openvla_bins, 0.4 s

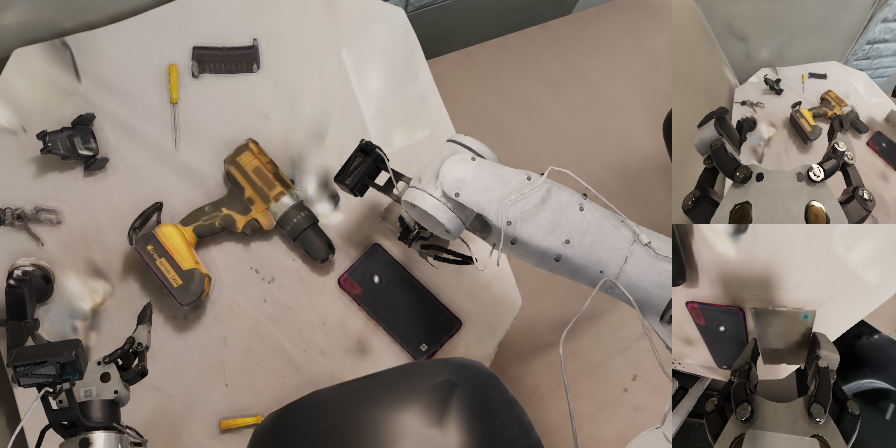R 115 -10 1264, -7 12 99, 58 -80 14, 67. L -281 101 1059, -16 -88 45, 99 -17 1, 120. Camera 1291, 0 -17 -99

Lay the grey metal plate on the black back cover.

119 166 124 128 129 139 120 128 128 128 128 128 128 255
